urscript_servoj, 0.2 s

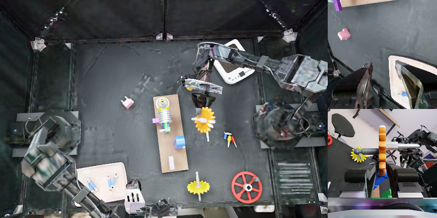R joints -36 15 15 66 104 18, 19 -111 234, -96 18 -21, 1 79 61, 10. L joints -46 31 -14 29 104 -47, -211 124 138, 68 -1 -74, -74 -3 -68, 33. Camera -158 24 1053, 23 -1 -97, -4 -100 0
servoj([-0.6212, 0.2571, 0.2675, 1.1478, 1.8233, 0.3120]) # right
rq_move(209) # right
servoj([-0.7955, 0.5433, -0.2481, 0.5089, 1.8108, -0.8119]) # left
rq_move(100) # left

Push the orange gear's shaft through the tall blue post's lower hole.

servoj([-0.6291, 0.2729, 0.2663, 1.1572, 1.8287, 0.3066]) # right
rq_move(255) # right
servoj([-0.6907, 0.4387, -0.2037, 0.4295, 1.6812, -0.6236]) # left
